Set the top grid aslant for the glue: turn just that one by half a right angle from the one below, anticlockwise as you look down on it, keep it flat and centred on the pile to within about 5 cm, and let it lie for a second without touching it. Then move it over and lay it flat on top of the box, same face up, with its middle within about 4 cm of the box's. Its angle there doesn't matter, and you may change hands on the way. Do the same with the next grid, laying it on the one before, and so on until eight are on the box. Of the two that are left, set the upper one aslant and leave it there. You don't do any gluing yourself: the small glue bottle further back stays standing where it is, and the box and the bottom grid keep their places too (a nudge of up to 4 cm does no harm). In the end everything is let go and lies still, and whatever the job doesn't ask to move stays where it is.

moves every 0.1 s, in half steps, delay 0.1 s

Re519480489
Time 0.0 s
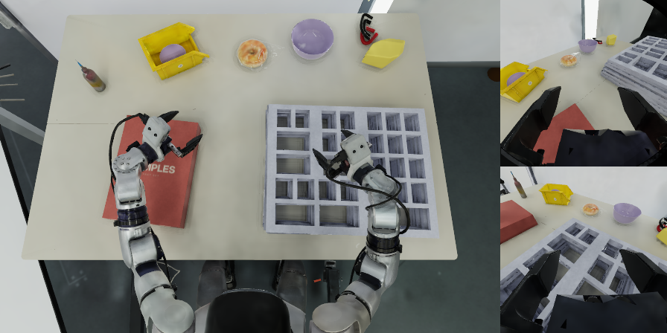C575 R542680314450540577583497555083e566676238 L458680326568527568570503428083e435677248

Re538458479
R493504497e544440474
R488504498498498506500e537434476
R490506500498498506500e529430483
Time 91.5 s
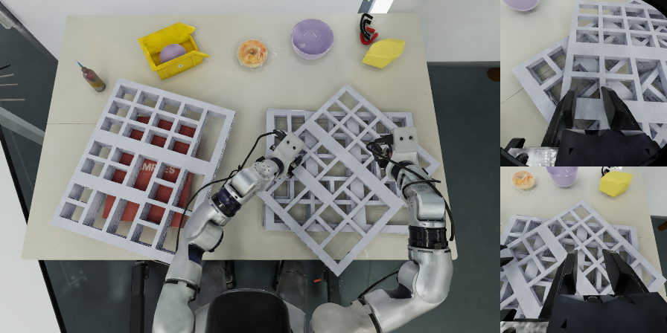C575 R576683313493564576600499510035e575650235 L527703315557563553570496429034e470671259

R514476508506508502500 L530504488506506502500
R514478508506508502500 L528502487504506501500
R512480507504508501500 L523502490504506501500
R511480506504508501500 L523500490506506502500
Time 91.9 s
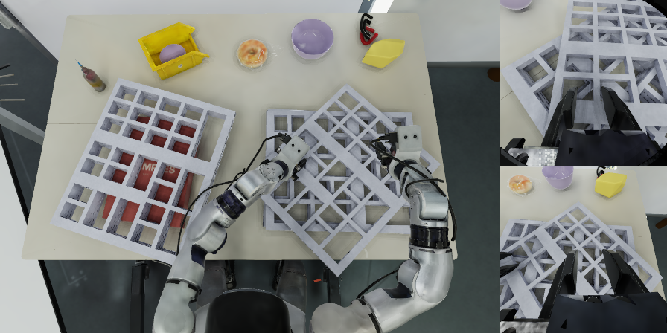C575 R578681313495564577600500506035e574650235 L530705313557563552569496428034e472671258

R509478508506506499500 L526502490506506502500
R511480506504506501500 L523502490504506501500
R508482506506504502500 L519500492504504501500
R505484507506504502500 L515496494504504501500
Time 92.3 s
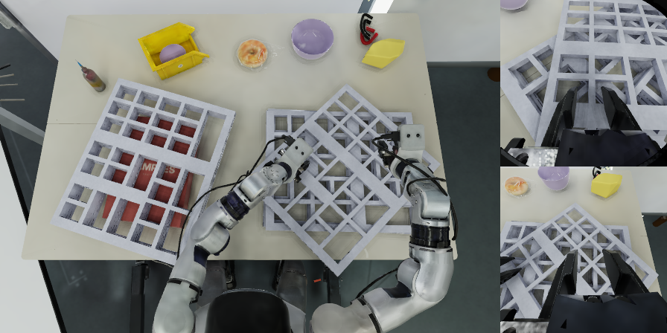C575 R579680314497564577600500503035e574649236 L532706312558563552569497428034e474671258

R503486505506502499500 L512496494503504503500
R503486505506502499500 L512494494503506503500
R503486505 L512492494506506502500
R503488505 L514490496506506502500
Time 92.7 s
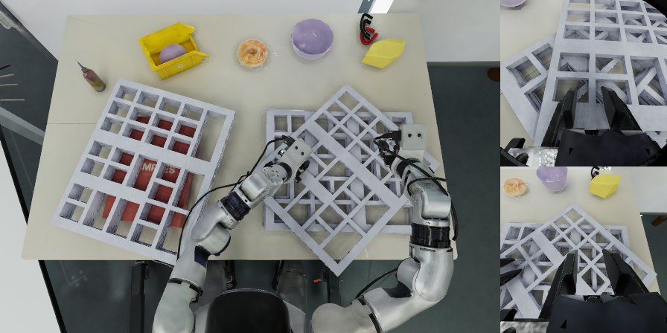C575 R579680314498564577600500502035e574649236 L532707312557563552569497428034e474672258

R503490503 L512490494504506501500
R502494501 L507496498
hold
hold
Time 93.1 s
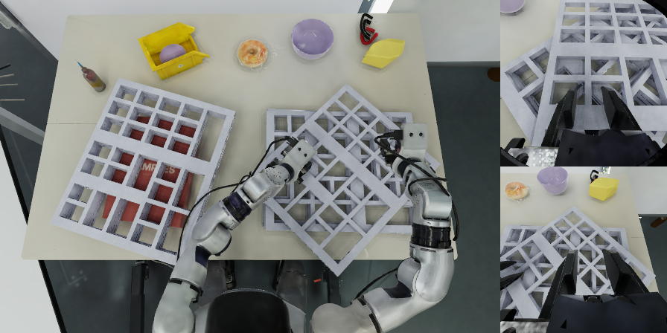C575 R579679314499563578600500502035e574649236 L534706311558563552567498426034e475671258

hold
hold
L497516497500498500500
L494534495
L495530496
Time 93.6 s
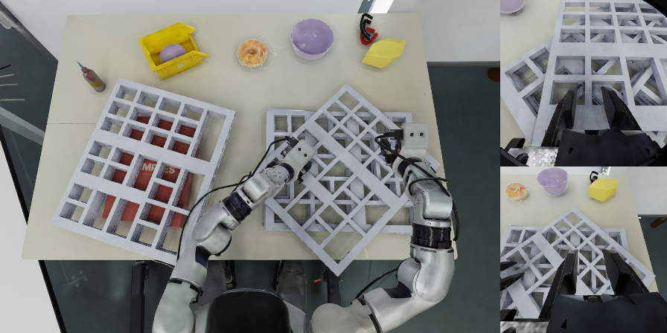C575 R580678314499562578600500502035e574649236 L534707311558563552567498426034e475672258

L500514497
L497508497500498500479
L497508497500498500479
L499508494497500500488
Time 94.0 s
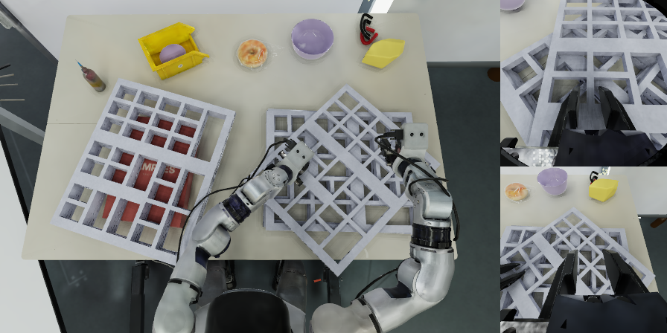C575 R580678314499562578600500502035e574649236 L533709312558562553568500427021e474673257

L498508496
L497508497
L497506497
L497506497
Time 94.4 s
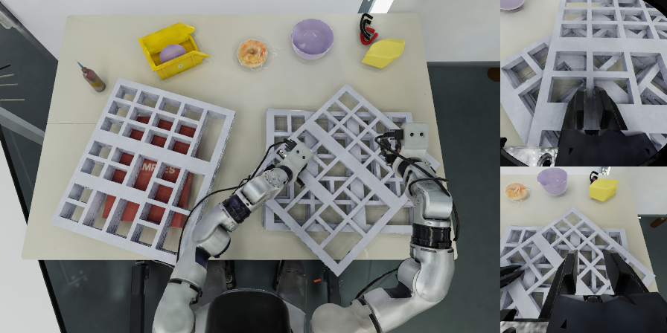C575 R580678314499562578600500502035e574649236 L533709311558562553568499427014e474674257

L497504497499500502486
L498504499499500502486
L500504497497500500493
L498504499499500502493
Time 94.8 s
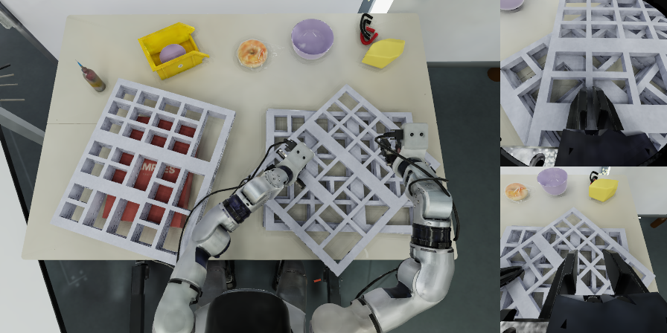C575 R580678314499562578600500502035e574649236 L534709311558562553568499427008e474673257

L497504500499500502493
L497482500
L498460499
L498434499
L505408504502500494493
L509400505505500491493
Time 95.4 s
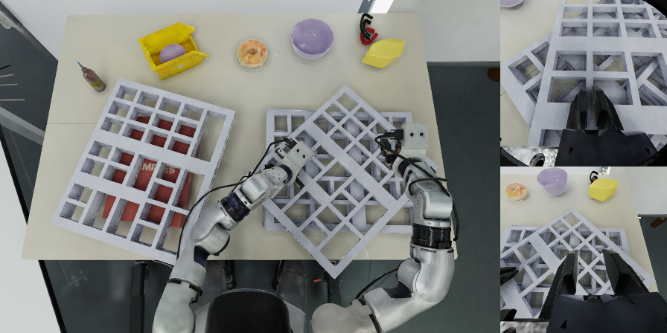C575 R580678314499562578600500502035e574649236 L532705311555566552568500427008e473671258

L496404512503498493493
L481408518503498493493
L481422518503498493493
L464448522503496493493
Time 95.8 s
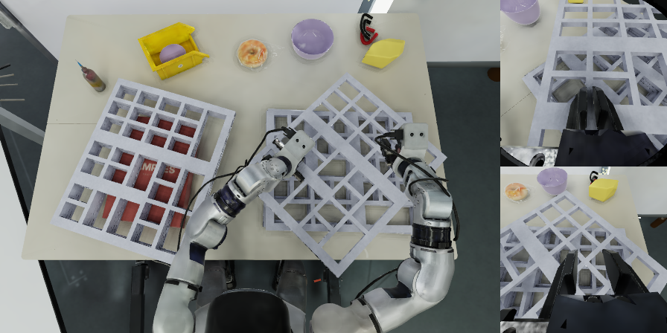C575 R580678314499562578600500502035e574649236 L529692313554565553569500428008e472665260

L450466527503494493493
L440472534506494492493
L441478529506494492493
L440478526506496492493
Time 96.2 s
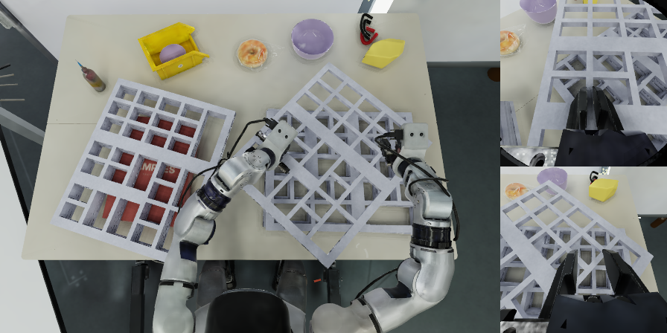C575 R580678314499562578600500502035e574649236 L518690317552566555573500431008e465663262

L439476528505494494493
L442476525505494494493
L437478524507494495493
L433478526507494495493
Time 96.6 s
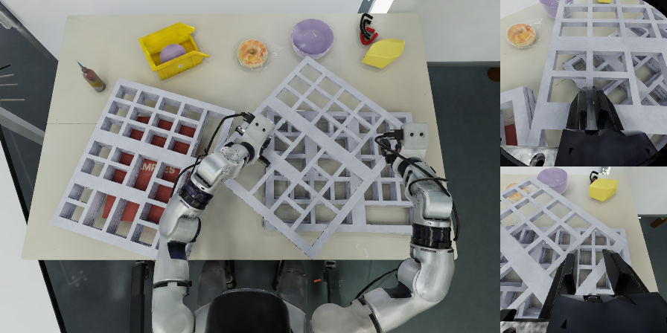C575 R580678314499562578600500502035e574649236 L505690321550566557576499435008e457663262

L433476523507494495493
L431476522508494496493
L434476519509494495493
R487508503 L435476517509494495493
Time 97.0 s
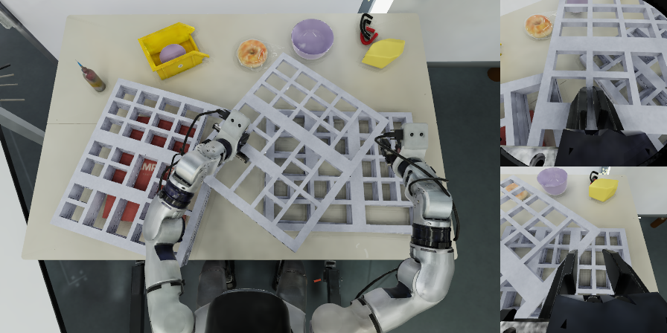C575 R580678314499562578600500502035e574649236 L492690323547566558579498439008e449663260

R475516506 L432476515509494495493
R467518509 L431474516511492496493
R456528513503500503500 L428472514511492496493
R455540515 L427474511511492496493
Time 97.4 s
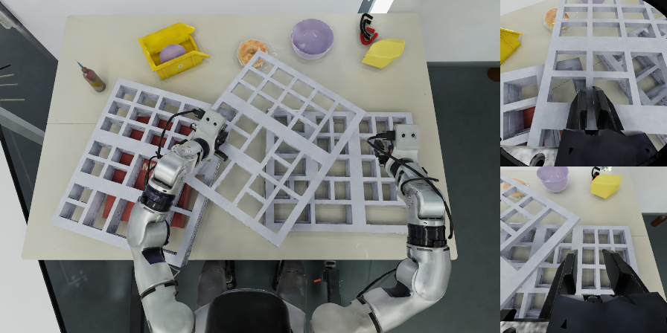C575 R576682315500563577600499501035e574651236 L478690324544566560582498443008e441663257

R451542517 L427472511511492496493
R451540517503502503500 L430470508511494496493
R452542515 L427470505511492496493
R453542514 L425472504511492496493
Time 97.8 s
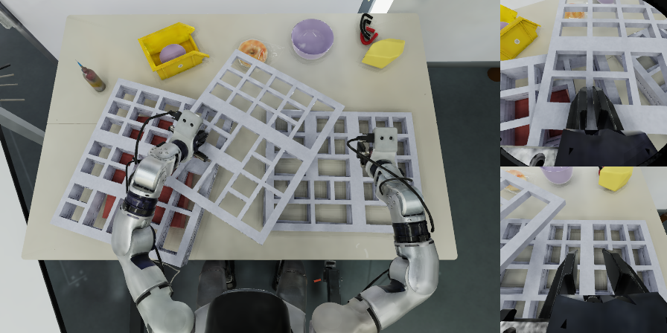C575 R569691316500564577600500500035e573656237 L464690324541566563585497447008e435662253

R455542515 L429472499511492496493
R456544516503502500500 L428470496513494497493
R459546513 L431470496513494497493
R462542513 L427468495513492497493
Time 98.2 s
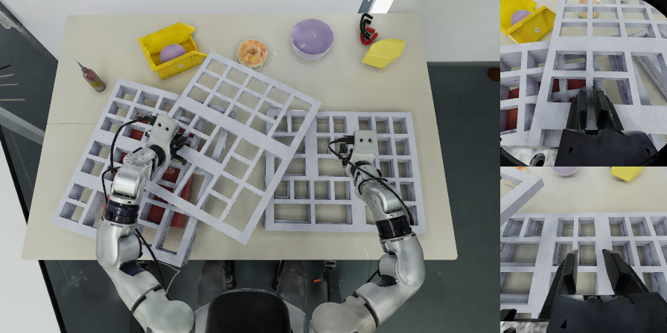C575 R560700318500563577600501499035e571662240 L451691321537567565588497452008e428661248

R468536511503502497500 L427468492513492497493
R471532510 L425470491511492499493
R488526508 L430470488513494497493
R496522505 L423470484511492499493
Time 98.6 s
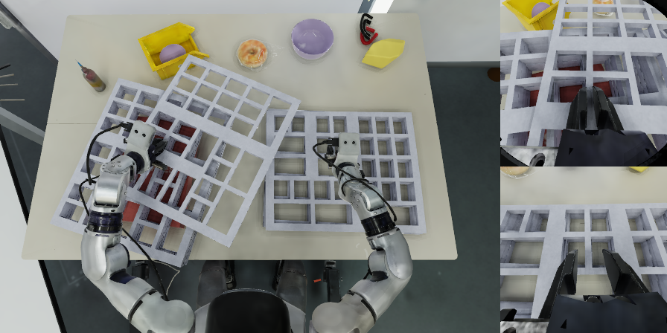C575 R554707320500563578600501499035e568667242 L438691317535566566590497456008e423660243

R500518503 L423470484511492499493
R499516502 L430470482513494497493
R497516503 L425472478513492500493
R497516503 L428472478513492500493
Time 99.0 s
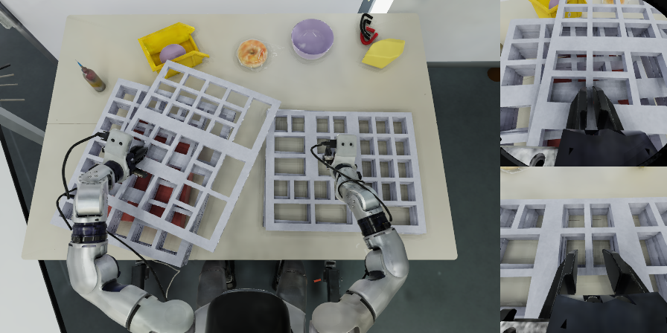C575 R555710320502563578600500498035e567669242 L425691312531566568592496461008e420658237

R497514503 L429466479513492500493
R499512502 L429468474513494497493
R499510502 L432466473513494500493
R497506503 L437470473511494499493
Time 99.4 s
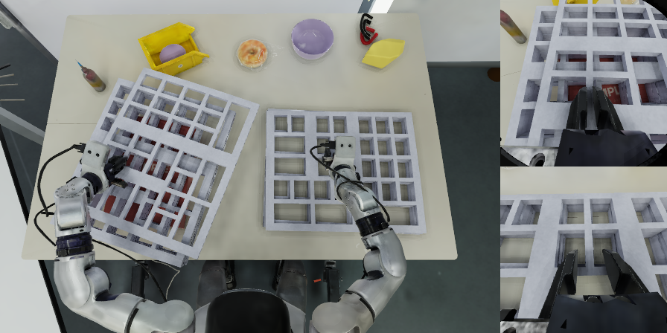C575 R555712320502563578600500497035e567670242 L413691306528566569594497466008e417657231

R497504500 L444468478513494500493
R497504500 L451468481513496500493
R496504499 L459468487513496500493
R497504500 L466468491512496502493
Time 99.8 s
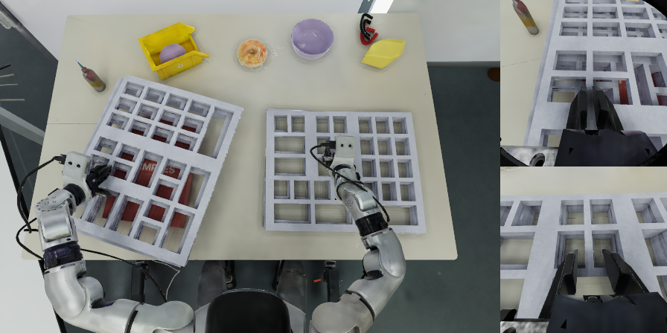C575 R555712320502562578600501497035e566670242 L405691301526566571595496469008e416655227

R496504499 L471470495512498502493
R497504497 L480476499512498502493
L486486504510500503493
L492492507509500502493
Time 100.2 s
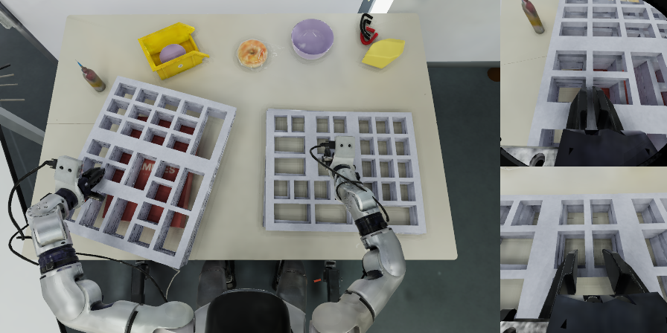C575 R555713320502562578600500497035e566671242 L401691299526565571595496470008e416655226

L495492509510500503493
L493496505509500502493
L493492505509500502493
L495488506507500501493
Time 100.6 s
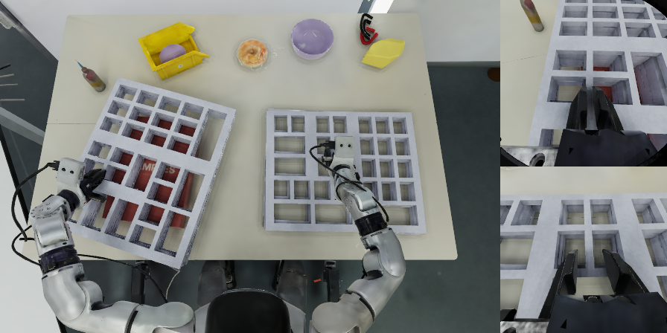C575 R555713320502562578600500497035e566671242 L401693299525565572595497470008e415656226

L495486506507500501493
L495484506507500501493
L493484505506500502493
L495484503506500502493
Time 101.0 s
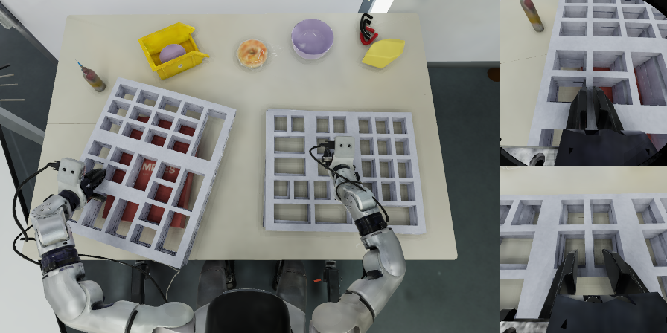C575 R555713320502562578600500498035e566671242 L401693299525564572595497470008e415656226

L495484503506500502493
L495484503506500502493
L495486503
L497490503
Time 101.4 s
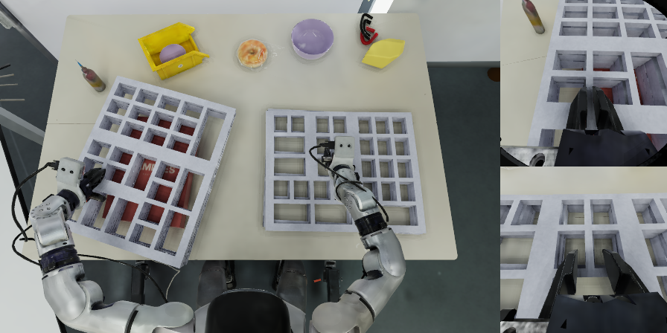C575 R555713320502562578600500498035e566671242 L401692299525563573595497469008e415656226

L497494500
hold
hold
hold
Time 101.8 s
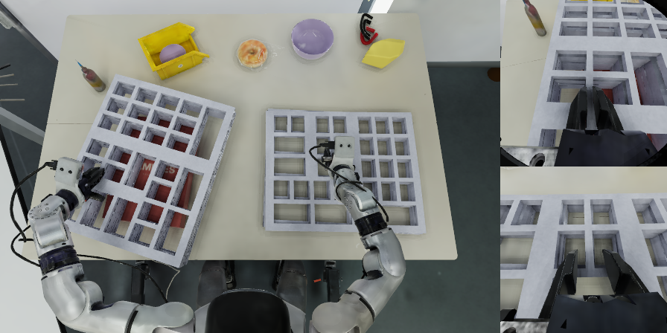C575 R555713320502562578600500498035e566671242 L401691299525563574595498470008e415656226

hold
hold
R499500504500498500486 L500508500
R498500509500496500486 L500516500
R501500508500498500484 L502514501
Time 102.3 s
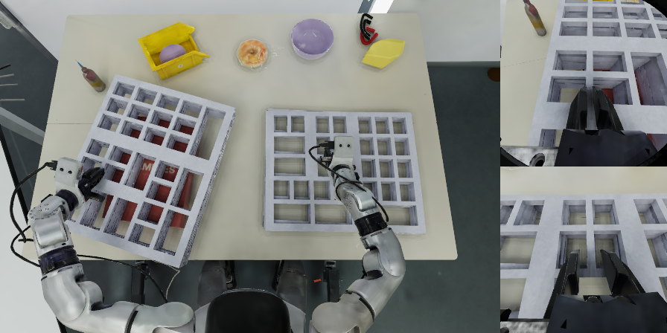C575 R554713320500562578600501499026e566671242 L400692299525563574595498469008e415656226

R509500505500502497491 L503508503
R506500502501502498495 L503506503
R504500501 L503506503
R503498503 L503506503
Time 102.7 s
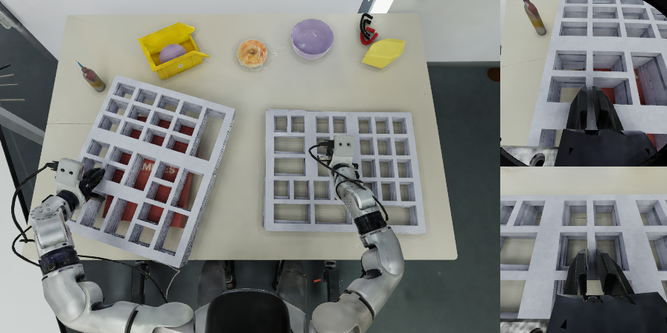C575 R554713321500562578600501500015e566671243 L400693299525563574595499470008e415657226

L504504501
R503498503501500498486 L503504500500500500528
R503498503501500498486 L503504500500500500528
R500500500500498500493 L502500501500500500521
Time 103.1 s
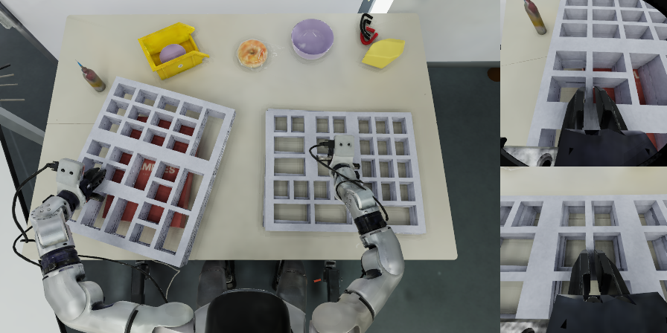C575 R554713321501562579600500499009e566671243 L400693299525562574595498470023e415657226

R500500500500500500493
R500500500500500500493
L498504496
L498504496
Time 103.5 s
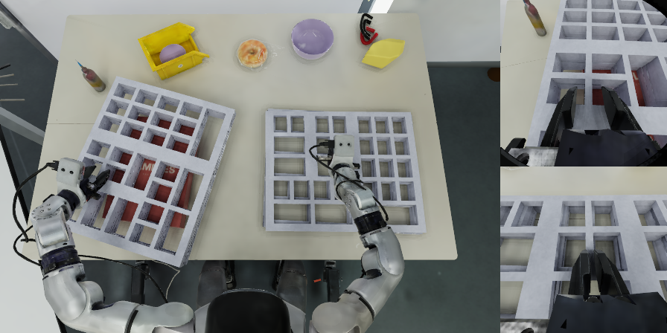C575 R554713321500562579600500499008e566670243 L401693300525562575595498470035e415657226

R497486497500494500493 L498474499
R493474497500490500493 L500440500
R486474492500476500493 L514442508500502500500
R479474491502466501493 L527466514
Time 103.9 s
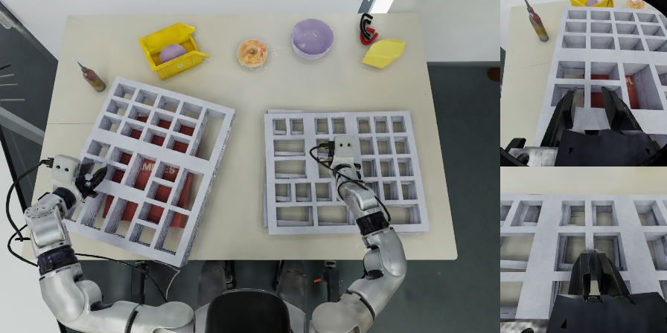C575 R554712320497564577600500504008e567669242 L401686301525561575595498470035e416655227

R476478491504460501493 L547492528496506502500
R476480491506458499493 L559502535496508502500
R478482490507458501493 L565508537496508502500
R479480488507458501493 L565506537496508502500
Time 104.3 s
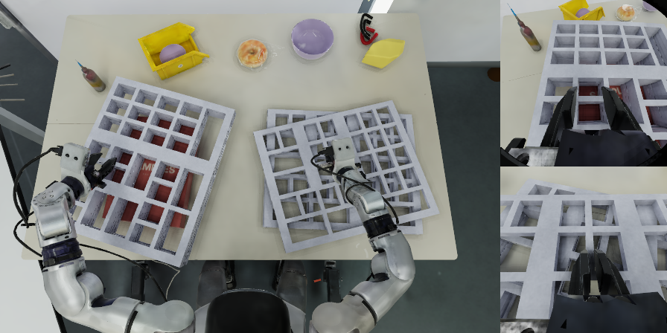C575 R550712316478565573596501528008e569667241 L410683306529561574594497466035e417654230

R480480487507458501493 L568506537496508502500
R484484485507458501493 L566506535497508503500
R488484486507460501493 L569506532497508503500
R491484485507460501493 L572504532497508503500
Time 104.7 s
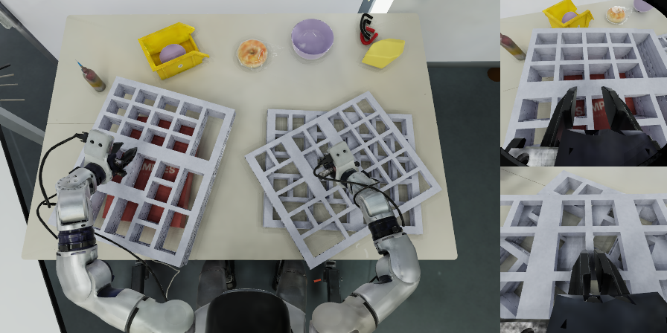C575 R546711312459564565586503552008e571665239 L422683313532562572592497461035e419656236

R493490487507466501493 L572500532500508503500
R496496489507470501493 L573502530500508503500
R500504497507482501493 L576500527500508503500
R503510503506494499493 L576498527500508503500
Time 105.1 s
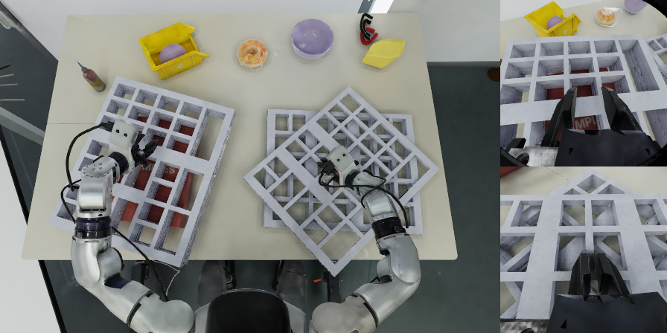C575 R544712309446563556573502568008e571665239 L435684318535562570590497457035e422658242

R502506504 L581500524500510503500
R502500504 L581498524500512503500
R500498503503500503528 L582496520500512503500
R500498503502500501528 L583496518502510501500
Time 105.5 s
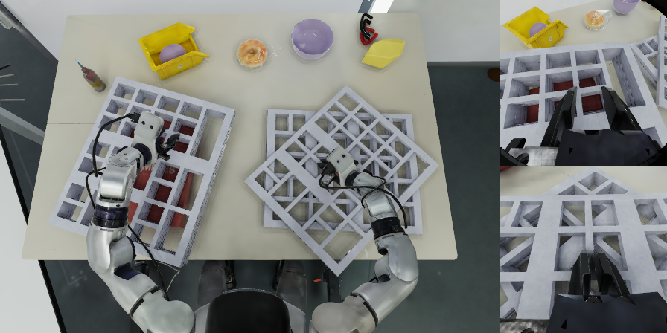C575 R544713309445562556572501570012e570666239 L448684322539563568588498452035e427659248

R500468503502500501520 L577496516502508501500
R505438504 L584494514502510501500
R521426506504514501500 L585488512503510500500
R536426513506526502500 L585494509500510500500
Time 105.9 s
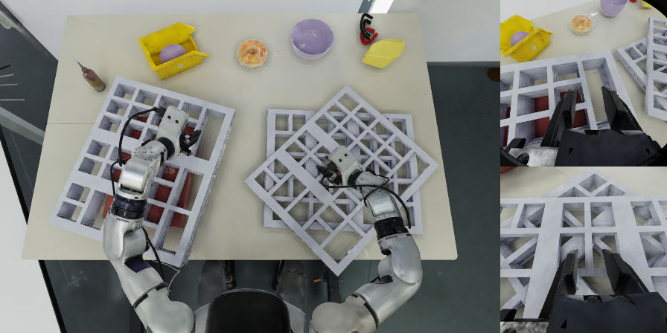C575 R545709308446564555572501569035e571663239 L462684325541563566585498448035e433660253

R547432515506534502500 L586496505500512500500
R550436514505534504500 L587494503502512501500
R549434516506534505500 L584494501502510501500
R552432519507534503500 L585492499503510500500
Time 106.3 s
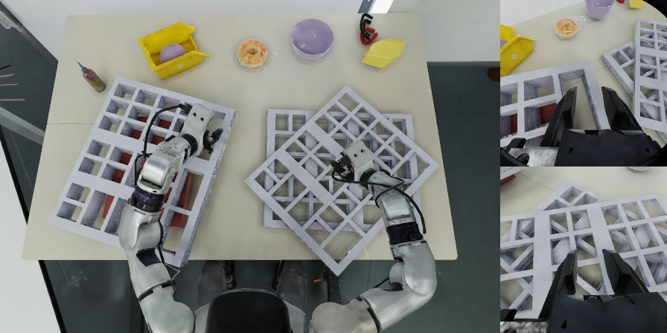C575 R554700309458564564584501554035e574658236 L476685326545563563582498443035e440661257

R553434517506536502500 L583500495503510500500
R554434515506536502500 L582506494503510500500
R557434515506536502500 L584514491503512500500
R558434514506536502500 L580518493504510501500
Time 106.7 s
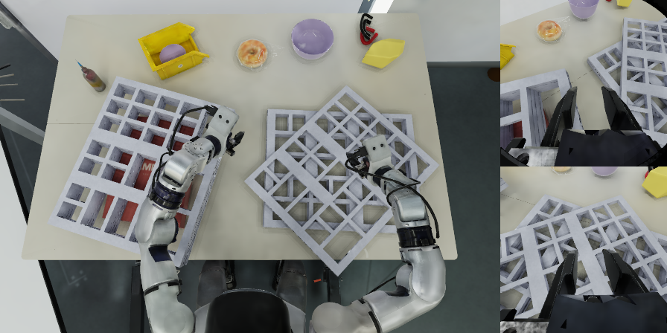C575 R563692311472564571593501536035e575653234 L489687325548564560579498439035e448663260

R563434515507538501500 L583522490506510499500
R564436513504538501500 L576528489504508501500
R562438512504538501500 L577528485504510501500
R565438511506538502500 L574526485506510502500
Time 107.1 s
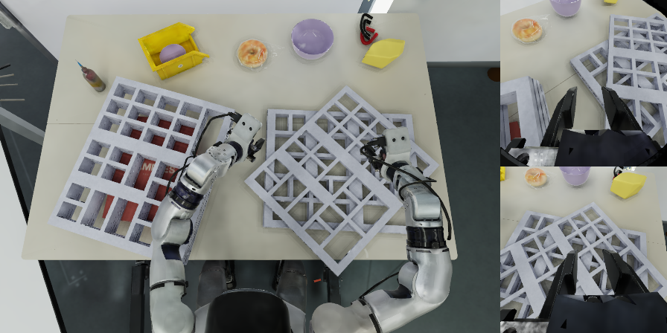C575 R573682313488564576599500516035e575650235 L502693322552563557576496435035e455666261

R543460507504526501500 L572526484506510502500
R522476505504514501500 L575526483506510502500
R507486503504504501500 L576526479506510502500
R503484505506502502500 L576528476506510502500
